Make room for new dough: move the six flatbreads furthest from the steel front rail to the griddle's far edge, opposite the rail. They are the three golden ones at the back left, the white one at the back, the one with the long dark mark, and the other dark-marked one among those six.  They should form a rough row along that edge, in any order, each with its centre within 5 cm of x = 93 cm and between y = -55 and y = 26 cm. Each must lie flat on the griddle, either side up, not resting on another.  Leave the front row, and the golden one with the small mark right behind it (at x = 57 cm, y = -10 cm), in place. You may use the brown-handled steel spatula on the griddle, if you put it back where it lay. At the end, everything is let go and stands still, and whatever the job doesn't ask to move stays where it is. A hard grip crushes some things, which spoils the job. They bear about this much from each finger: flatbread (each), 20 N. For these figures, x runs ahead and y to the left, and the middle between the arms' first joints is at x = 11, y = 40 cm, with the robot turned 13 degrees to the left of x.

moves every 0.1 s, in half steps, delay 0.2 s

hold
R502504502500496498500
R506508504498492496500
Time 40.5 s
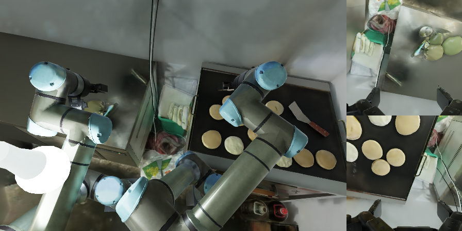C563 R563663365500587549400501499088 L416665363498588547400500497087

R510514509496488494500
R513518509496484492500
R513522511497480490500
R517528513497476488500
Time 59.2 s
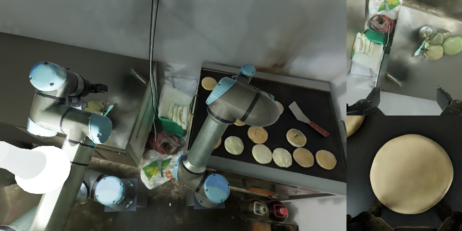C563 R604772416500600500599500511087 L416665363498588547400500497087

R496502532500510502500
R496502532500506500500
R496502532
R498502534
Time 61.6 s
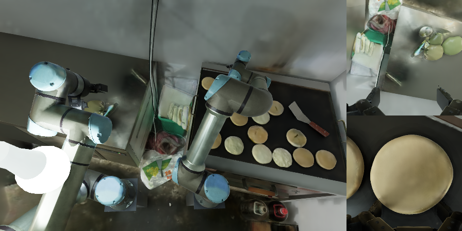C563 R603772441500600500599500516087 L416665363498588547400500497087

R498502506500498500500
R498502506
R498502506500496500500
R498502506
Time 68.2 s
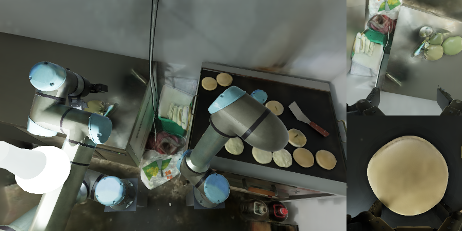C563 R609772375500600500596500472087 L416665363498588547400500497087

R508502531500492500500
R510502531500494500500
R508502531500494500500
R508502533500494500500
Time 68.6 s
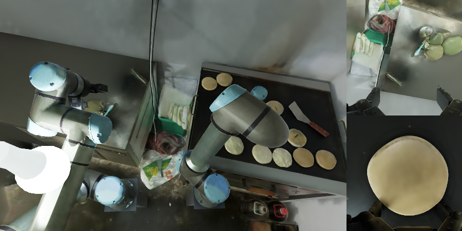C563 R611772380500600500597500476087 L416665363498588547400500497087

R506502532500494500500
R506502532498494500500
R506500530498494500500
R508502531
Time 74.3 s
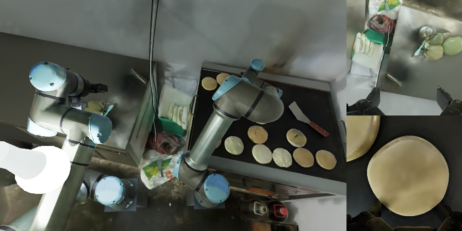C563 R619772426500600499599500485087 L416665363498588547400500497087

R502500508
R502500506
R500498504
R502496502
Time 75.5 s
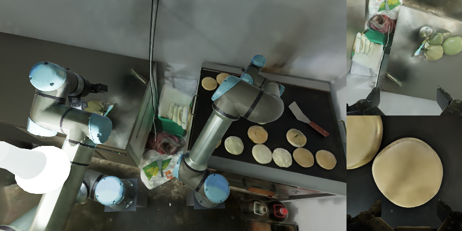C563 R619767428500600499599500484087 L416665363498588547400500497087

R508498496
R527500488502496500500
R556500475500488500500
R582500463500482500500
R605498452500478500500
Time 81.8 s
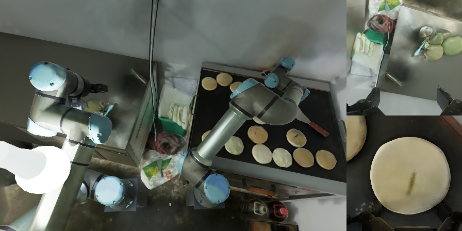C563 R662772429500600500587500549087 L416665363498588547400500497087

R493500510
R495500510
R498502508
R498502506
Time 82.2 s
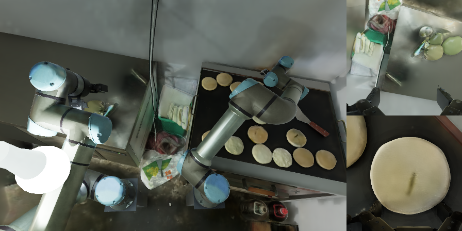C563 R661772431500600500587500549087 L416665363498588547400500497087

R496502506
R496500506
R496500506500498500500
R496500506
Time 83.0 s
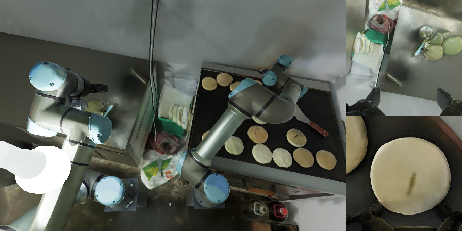C563 R660772433500600500587500550087 L416665363498588547400500497087

R496500506
R496500506
R496502506
R498502506
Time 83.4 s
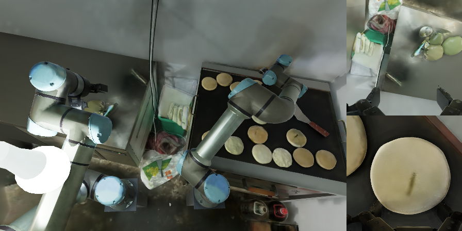C563 R660772434500600500587500550087 L416665363498588547400500497087

R498502504
hold
hold
hold
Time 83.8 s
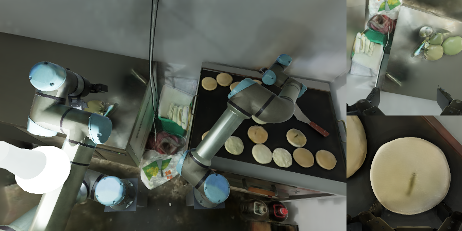C563 R659772435500600500587500550087 L416665363498588547400500497087

hold
R496500508500498500500
R491500513
R489500515
R491500513
R493500510
R496500506
R498500504
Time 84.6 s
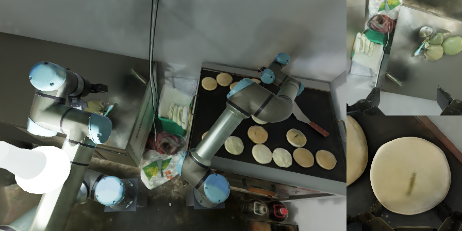C563 R658772437500600500586500551087 L416665363498588547400500497087

R498498502
R500496502
R500484498
R502472496
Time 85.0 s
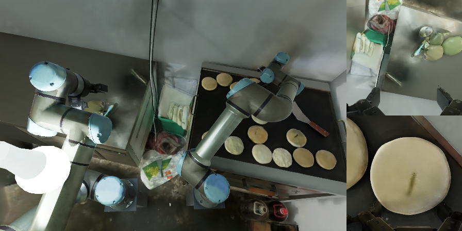C563 R657772438500600500586500551087 L416665363498588547400500497087

R504464494
R506472496
R504482498
R502492500
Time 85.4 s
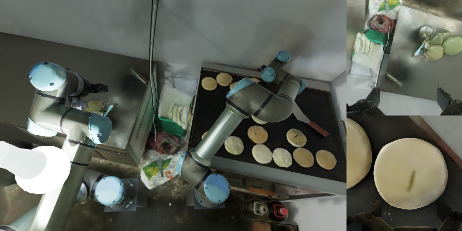C563 R657769438500600500586501551087 L416665363498588547400500497087

R502494500
R502496498
R502496498
R502496500
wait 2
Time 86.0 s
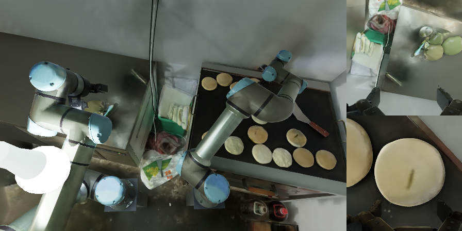C563 R657767437500600500586500551087 L416665363498588547400500497087

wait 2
R500498492500502500500
R504496468500514500500
R504494434500530500500
R502494400500544500500
R496492374500556500500
R487494353500564500500
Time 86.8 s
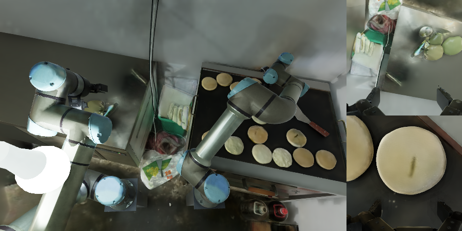C563 R658766430500600500592500540087 L416665363498588547400500497087

R474496340500570500500
R458500337500570500500
R447502343500568500500
R441506356500562500500
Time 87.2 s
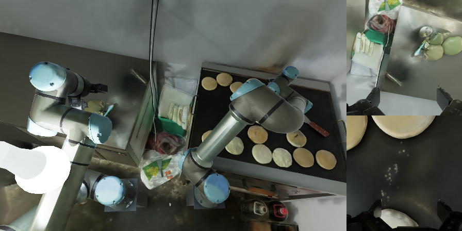C563 R655765403500600500600500500087 L416665363498588547400500497087

R443508376500554500500
R450508405500542500500
R468504440500526500500
R485502475500510500500
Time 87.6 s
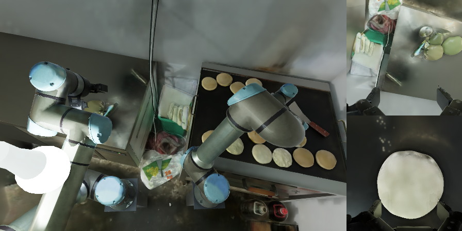C563 R646766379500600500594500466087 L416665363498588547400500497087

R496502494
hold
hold
hold
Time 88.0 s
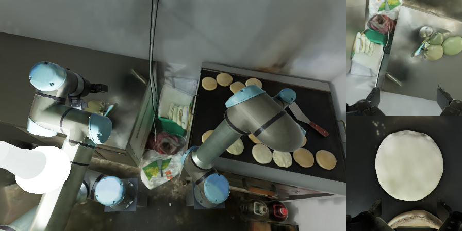C563 R642767372500600500590500456087 L416665363498588547400500497087

R498514498
R500526498
R500534498
R500526498
R500518502
R502514504
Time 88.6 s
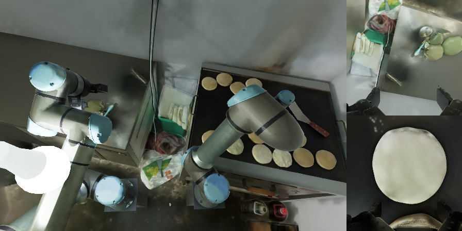C563 R642771372500600500590500456087 L416665363498588547400500497087

R505510512
R511504521
R514500527500504500500
R514500527500508500500
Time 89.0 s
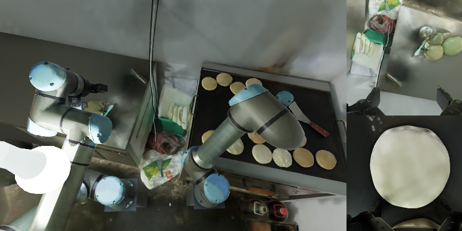C563 R642773373500600500590500456087 L416665363498588547400500497087

R516500527500510500500
R514502527500510500500
R516502527500510500500
R516502527500510500500
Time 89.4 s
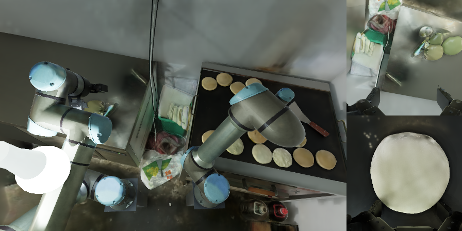C563 R645773378500600500587500451087 L416665363498588547400500497087

R518500527500510502500
R516502527500510502500
R516502527500510500500
R516502527498510500500
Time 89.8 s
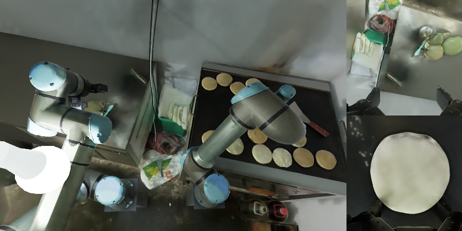C563 R648773383500600500584500446087 L416665363498588547400500497087

R518500527498510500500
R519502525500510500500
R519502523500510500500
R519502525500510500500
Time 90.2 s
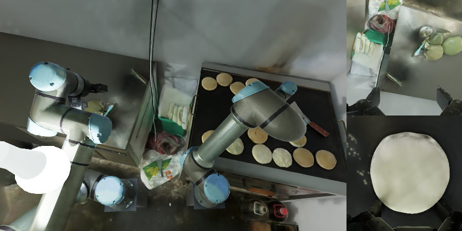C563 R652773388500600500580500441087 L416665363498588547400500497087

R520500527500510500500
R519502525500510500500
R521502523500510500500
R521502523500510500500
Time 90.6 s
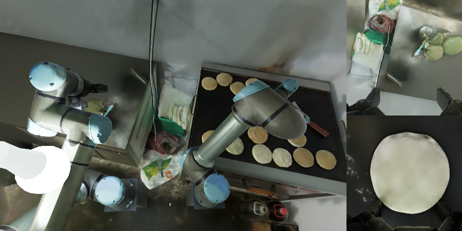C563 R655772392500600500576500435087 L416665363498588547400500497087

R521502525500512500500
R519502525500512502500
R521502525500510502500
R521502523500510500500
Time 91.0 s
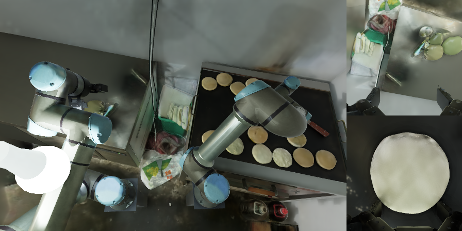C563 R659773396500600500572500431087 L416665363498588547400500497087

R523502523498510500500
R521502523498510500500
R523502523500510500500
R521502523500510500500
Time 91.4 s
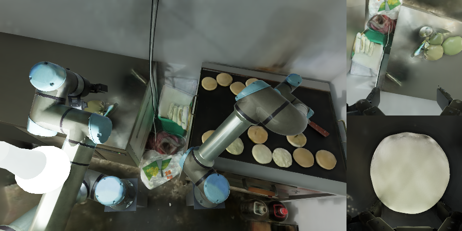C563 R663773401500600500567500426087 L416665363498588547400500497087

R521502523500510500500
R521502523500510500500
R523502521500508500500
R525502522500506500500
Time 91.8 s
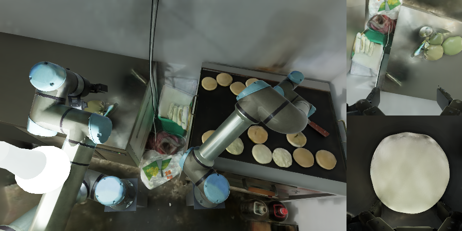C563 R667773405500600500562500422087 L416665363498588547400500497087

R525502522500504500500
R523502519500504500500
R523502519498504502500
R525504520
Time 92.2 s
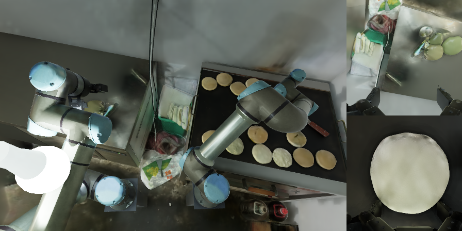C563 R672772409500600500559500419087 L416665363498588547400500497087

R527504520500502500500
R525504518
R525502518500502500500
R525502520
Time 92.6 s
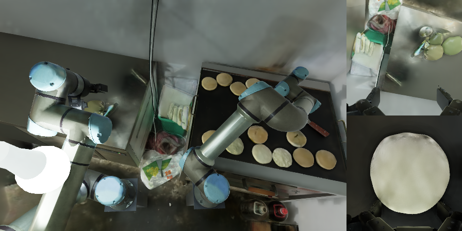C563 R676773413500600500558500418087 L416665363498588547400500497087

R527502520500504500500
R527502518
R525502516
R523504515
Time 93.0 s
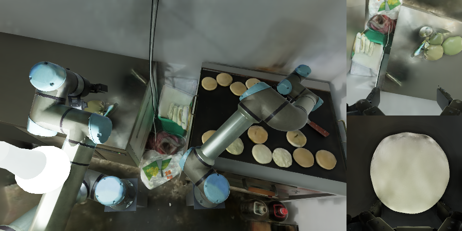C563 R681773417500600500557500418087 L416665363498588547400500497087

R521504515
R521504513
R519502511
R514502507
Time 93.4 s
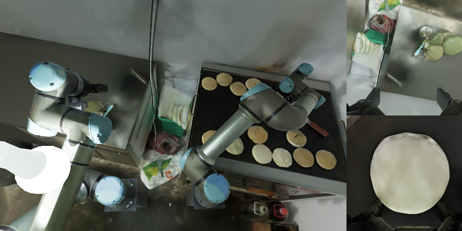C563 R685773420500600500556500417087 L416665363498588547400500497087

R512502507
R512502507
R514502507
R512504507
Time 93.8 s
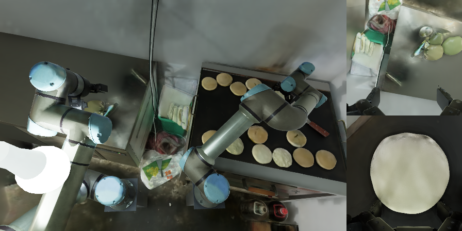C563 R688772421500600500556500417087 L416665363498588547400500497087

R510504507
R510504507
R508502504
R508502504
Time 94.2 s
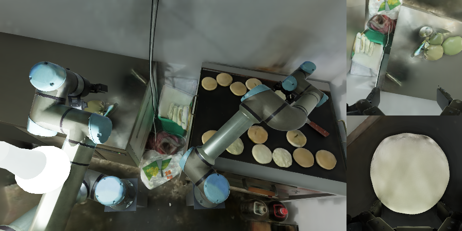C563 R690773423500600500556500417087 L416665363498588547400500497087

R508502504
R508502504
R506504502
R506504502
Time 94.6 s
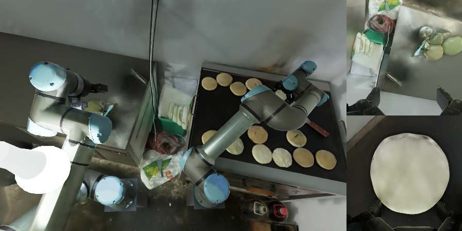C563 R691773424500600500556500417087 L416665363498588547400500497087

R504502500
R504502502
R504502502
R506502502
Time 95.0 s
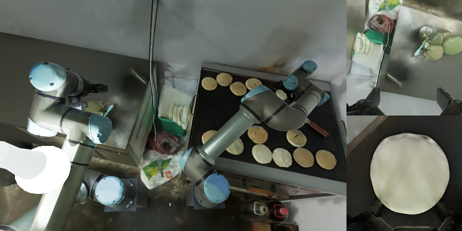C563 R692773424500600500556500417087 L416665363498588547400500497087

R504502502
R504502502
R504504502
R506504502
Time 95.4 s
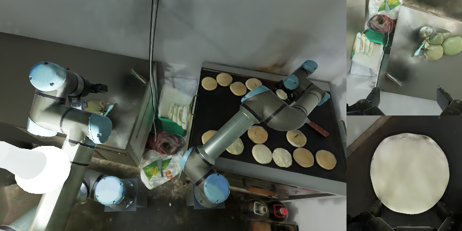C563 R693772425500600500556500417087 L416665363498588547400500497087

R506502502
R504502502
hold
hold
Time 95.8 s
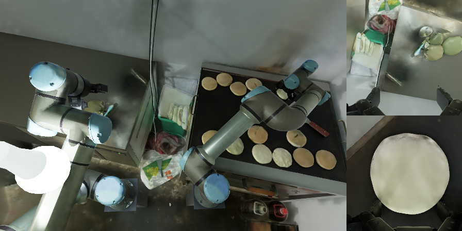C563 R694773425500600500556500417087 L416665363498588547400500497087

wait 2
R510502503
R520502507
R520502507
R512502505
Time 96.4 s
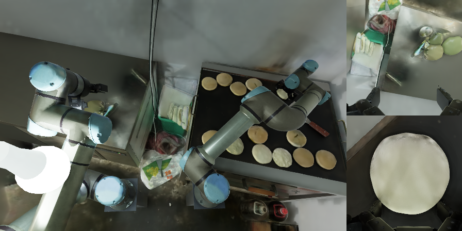C563 R694773425500600500556500417087 L416665363498588547400500497087

R504498500
R502496500
R500484500
R500472500
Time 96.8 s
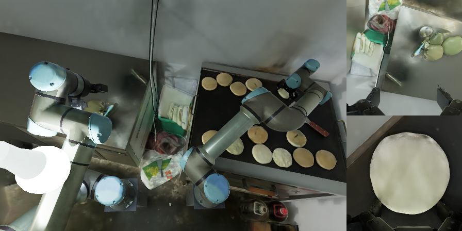C563 R697773427500600500556500417087 L416665363498588547400500497087

R500462500
R500460500
R500460500
R500460500
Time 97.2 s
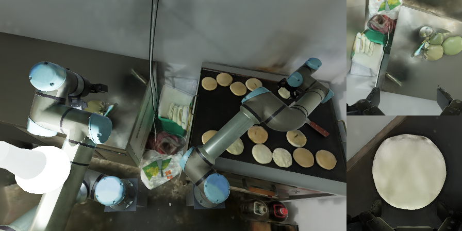C563 R697770426500600500556500417087 L416665363498588547400500497087

R500462500
R500462500
R500462500
R500462500
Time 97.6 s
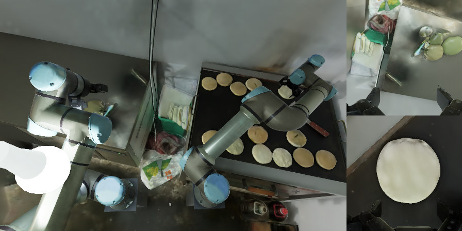C563 R696763426500600500556500417087 L416665363498588547400500497087

R500462500
R500460500
R498460500
R498466500
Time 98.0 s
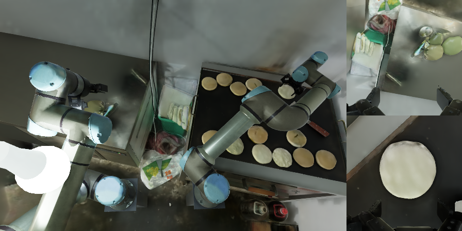C563 R696758426500600500556500417087 L416665363498588547400500497087

R500480500
R502490500
R502494500
R500494500
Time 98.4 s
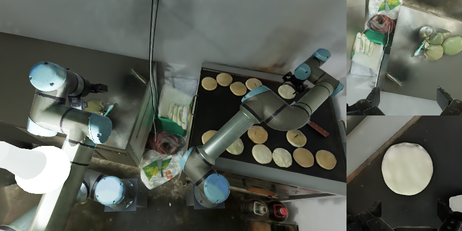C563 R696753426500600500556500417087 L416665363498588547400500497087

R500494500
R500496500
hold
hold
hold
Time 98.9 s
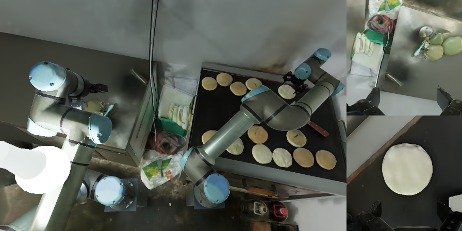C563 R696752426500600500556500417087 L416665363498588547400500497087

R502500496500498500500
R509502485500494500500
R518504465500488500500
R527508444500482500500
R533510426500476500500
R537512410500472500500
R536514396500468500500
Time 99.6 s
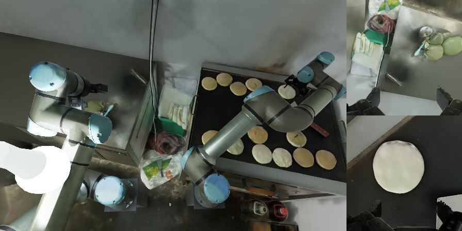C563 R699753420500600500561500421087 L416665363498588547400500497087

R535516382500466500500
R528518371500462500500
R522520363500460500500
R515520359500460500500
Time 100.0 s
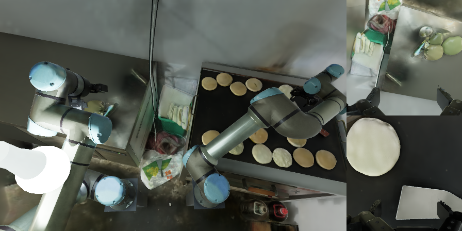C563 R706756399500600500578500437087 L416665363498588547400500497087

R505520358500460500500
R495520357500458500500
R486522361500458498500
R480522369500460498500
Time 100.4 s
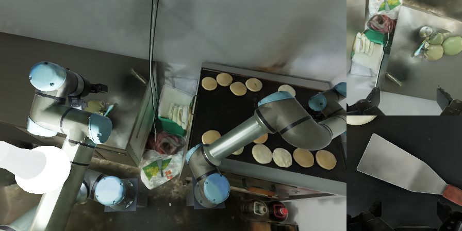C563 R708760373499600500591501459087 L416665363498588547400500497087

R473520378500464500500
R469518388498466500500
R466516402498470500500
R467514418500474500500
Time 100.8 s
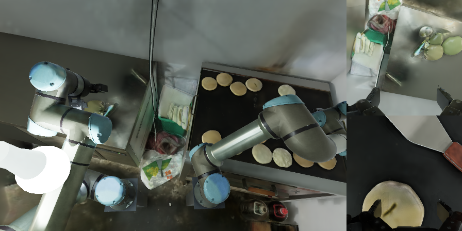C563 R704764349500600500599500483087 L416665363498588547400500497087

R472512434500478500500
R477510451500484500500
R486506471500490500500
R495502488
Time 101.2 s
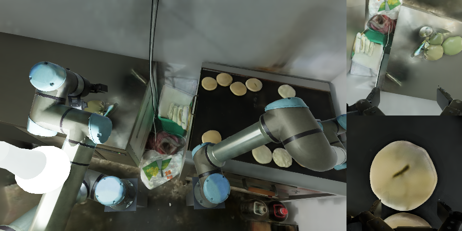C563 R699766335500600500600500498087 L416665363498588547400500497087

hold
hold
hold
hold
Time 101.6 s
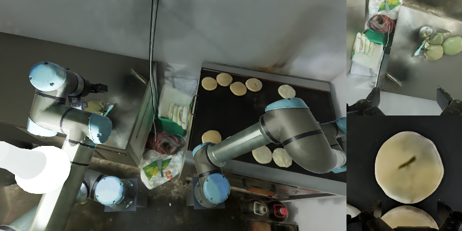C563 R697767332500600500600500503087 L416665363498588547400500497087

R500512498
R500524498
R498536496
R498528496
R498520500
R498512506
